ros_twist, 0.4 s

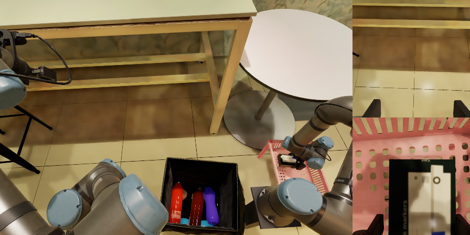R 327 -760 200, 3 20 -98, 99 -15 0, 87. L 371 453 1035, 46 2 -89, 3 -100 0, 87. Camera -123 15 1548, 53 -1 -85, -5 -100 -2

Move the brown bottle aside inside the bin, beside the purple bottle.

right_twist: {linear: {x: -0.013, y: 0.163, z: 0.158}, angular: {x: 0.14, y: 0.12, z: 0.34}}
right_gripper: {position: 0.088}
left_twist: {linear: {x: 0.000, y: 0.000, z: 0.000}, angular: {x: 0.00, y: 0.00, z: 0.00}}
left_gripper: {position: 0.087}
